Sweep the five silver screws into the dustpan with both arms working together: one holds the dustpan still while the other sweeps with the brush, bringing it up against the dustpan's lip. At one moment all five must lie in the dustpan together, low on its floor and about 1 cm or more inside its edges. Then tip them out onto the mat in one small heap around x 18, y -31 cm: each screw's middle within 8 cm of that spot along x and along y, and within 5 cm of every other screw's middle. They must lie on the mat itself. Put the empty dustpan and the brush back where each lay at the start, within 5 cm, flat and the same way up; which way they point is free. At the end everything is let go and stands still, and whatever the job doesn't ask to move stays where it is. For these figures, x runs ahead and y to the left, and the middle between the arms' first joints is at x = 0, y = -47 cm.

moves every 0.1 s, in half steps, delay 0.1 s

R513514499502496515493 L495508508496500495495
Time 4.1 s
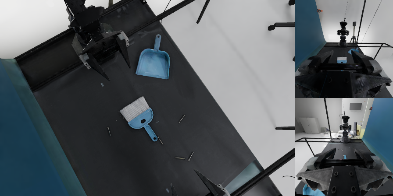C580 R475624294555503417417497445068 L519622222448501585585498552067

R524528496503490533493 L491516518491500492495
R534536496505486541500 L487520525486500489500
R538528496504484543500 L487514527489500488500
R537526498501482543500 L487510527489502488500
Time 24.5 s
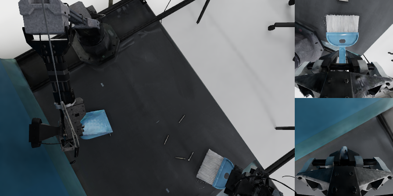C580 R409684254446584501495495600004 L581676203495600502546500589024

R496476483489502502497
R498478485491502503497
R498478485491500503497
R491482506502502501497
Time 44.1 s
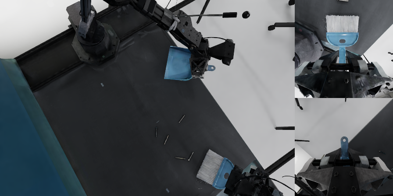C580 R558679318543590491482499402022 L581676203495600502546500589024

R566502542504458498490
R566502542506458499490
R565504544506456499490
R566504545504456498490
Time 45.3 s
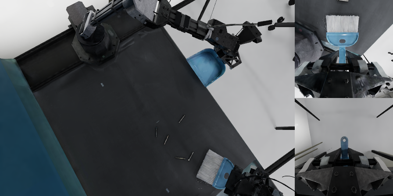C580 R586689337532592521551501414022 L581676203495600502546500589024

R542516534496496507490
R545524526493500507490
R535538520494502510490
R522540517494500510490
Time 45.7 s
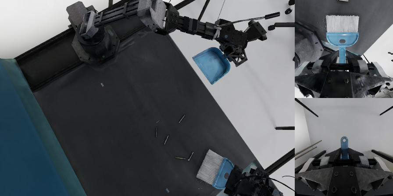C580 R593695341525595517552502415022 L581676203495600502546500589024

R509536508493500507490
R501532503494502506490
R498524499495502504490
R497522498497502505490
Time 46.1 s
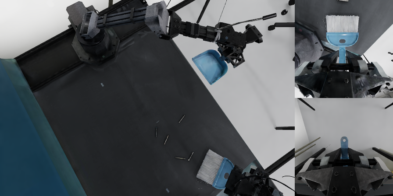C580 R592705341518598513553501415022 L581676203495600502546500589024

R496514495497502505490
R496514495498502503490
R497506493496500502490
R498504489
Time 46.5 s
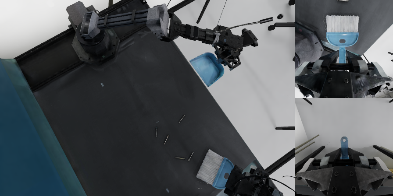C580 R590710340513599510553501415022 L581676203495600502546500589024

R499502494499502502490
R498500492
R498500489499502502490
R499496487
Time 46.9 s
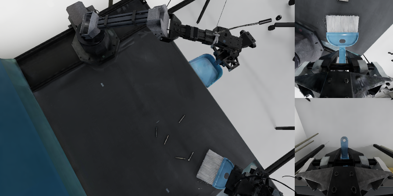C580 R589712339511599509553501415022 L581676203495600502546500589024

R496498483499502502490
R494498480
R496498481498502503490
R496498481
R494498480
R495496478
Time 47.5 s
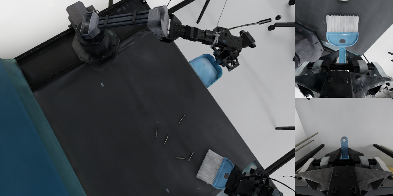C580 R589712339510599508554501416022 L581676203495600502546500589024

R497496479
R497496479
R497494479
R497494479
R497494479
R496494473500508500490 L485516497499500494490
R496496469500510500490 L468530494497502491490
R496494469500510500490 L454528501492500483490
R497492472500508500490 L449518513491498477490
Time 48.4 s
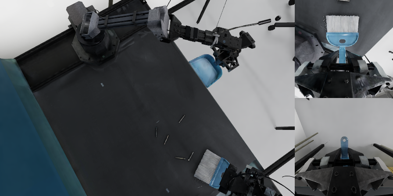C580 R589713338510599508553501415022 L578679203498600501548500588024

R497492475499506502490 L442510524492496483490
R496492476499506502490 L434508529493494488490
R496490476500506500490 L432502535495496492490
R498490477 L433496542498496492490
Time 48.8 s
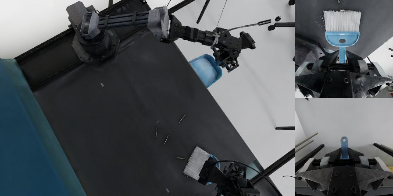C580 R589713338510599507552501415022 L567682206508600496548500588024

R496492476 L434496543498498492490
R496488476 L434496543497498491490
R499488476500506500490 L431496544497498493490
R496488476 L430496546
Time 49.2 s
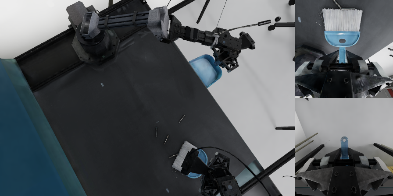C580 R589713338510599507552501414022 L556682212513599492548501588024

R498488477 L430496546502498497490
R498488477 L429496545
R498488477 L429494545500498496490
R498488477 L429494545500500496490
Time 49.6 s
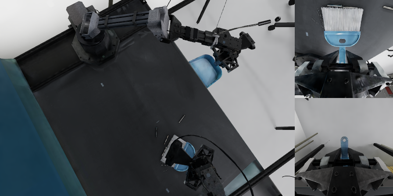C580 R589713338510599507552501414022 L544682219515598491547501588024

R498488477 L435492542500500493490
R498488477 L443494537500498493490
R498488477 L451492533500498493490
R498488477 L460492529500500493490
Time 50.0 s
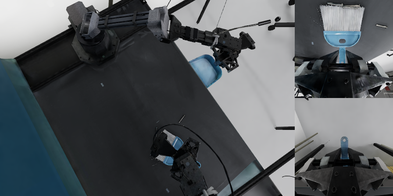C580 R589713338510599507552501414022 L533682224520597488547501588024

R498488477 L474492522
R498488477 L489494514
R498488477 L508472503
R498488477 L522450495
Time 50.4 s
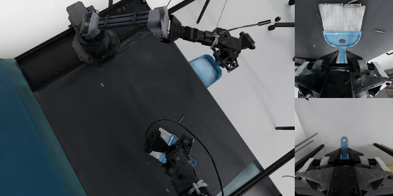C580 R589713338510599507552501414022 L530682226522597487547501588024

R498488477 L543436499504508500490
R498488477 L562434507503516499490
R498488477 L573438511503522499490
R498488477 L551454514504516500490
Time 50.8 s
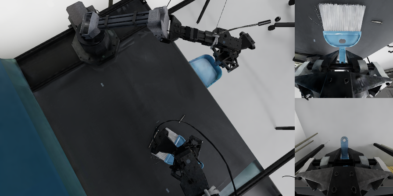C580 R589713338510599507552501414022 L537674225522596485552502585024

R498488477 L553474517506518499490
R498488477 L562490518504520498490
R498488477 L572496520504524498490
R498488477 L553496517504516498490
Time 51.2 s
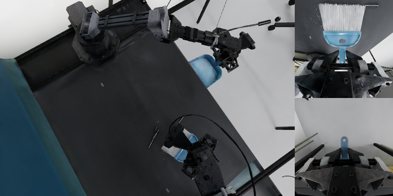C580 R589713338510599507552501414022 L546672227521596482562501579024

R498488477 L542504513503512499490
R498488477 L536508514503510499490
R498488477 L540510511503512499490
R498488477 L537510509503510499490
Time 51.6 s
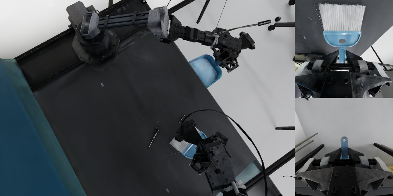C580 R589713338510599507552501414022 L553673228520596480568501573024

R498488477 L531508508501508498490
R498488477 L526506505501506498490
R498488477 L523504505
R498488477 L521502504501506498490
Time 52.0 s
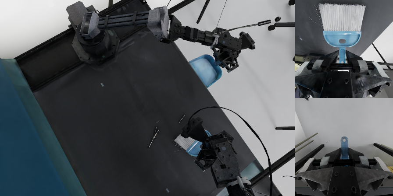C580 R589713338510599507552501414022 L558675229520596479572501570024

R498488477 L522504502501506498490
R498488477 L521502504501506498490
R498488477 L517500504
R498488477 L511498502
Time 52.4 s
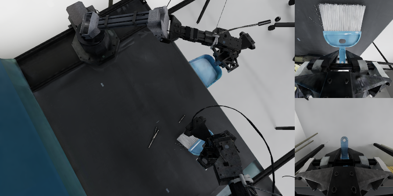C580 R589713338510599507552501414022 L560677229519596478574501568024

R498488477 L508496503
R498488477 L508496503
R498488477 L508496503
R498488477 L506496502
R498488477 L506496502
R498488477 L503496502
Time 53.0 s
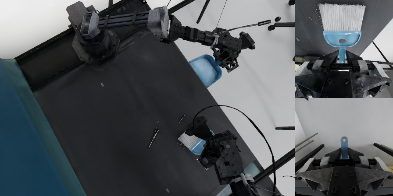C580 R589713338510599507552501414022 L561677230520595478574500567024

R498488477 L502496501
R498488477
R498488477
R498488477
R498488477
R498488477
R498488477
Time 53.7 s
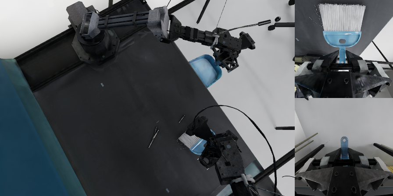C580 R589713338510599507552501414022 L561677230520596478574500567024

R498488477
R498488477
R498488477 L492514509498500499490
R498488477 L486528517496500495490
R498488477 L474530529489500491490
R498488477 L465522537484498488490
